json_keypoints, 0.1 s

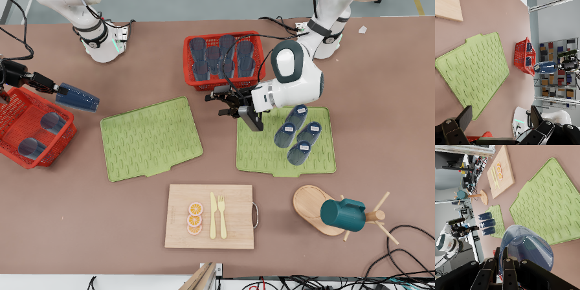R 421 -472 312, 13 84 -52, -22 -49 -84, 8. L 455 19 262, -8 -88 -46, -13 -45 88, 90. Camera 891 64 1040, -35 -3 -93, 0 100 -3
{"right": {"points": [405.2, -573.2, 374.7, 424.3, -465.2, 323.9, 418.1, -478.9, 300.2]}, "left": {"points": [465.1, 125.1, 317.3, 448.1, -5.5, 310.4, 462.1, 43.8, 213.5]}}

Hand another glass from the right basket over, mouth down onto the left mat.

{"right": {"points": [418.0, -539.2, 365.0, 429.6, -425.0, 328.7, 426.7, -432.2, 310.3]}, "left": {"points": [468.3, 90.6, 313.3, 455.0, -39.8, 328.2, 466.5, -6.8, 224.3]}}
